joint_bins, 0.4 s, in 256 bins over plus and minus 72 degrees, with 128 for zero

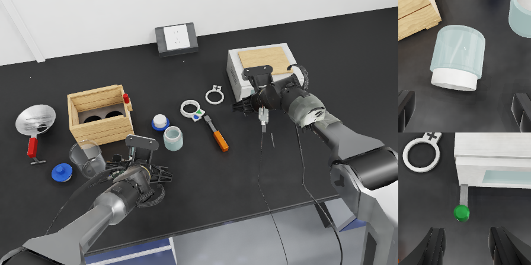R joints 6 121 -95 -3 39 9, 531 -245 92, 53 1 -85, 3 -100 0, 34. L joints -34 114 -69 54 24 -55, 433 97 51, 64 -2 -76, -31 -92 -24, 80. Camera 18 34 778, 55 -13 -82, -23 -97 0

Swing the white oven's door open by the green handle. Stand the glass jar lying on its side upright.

128 131 127 128 128 128 89 128 128 127 128 130 129 206
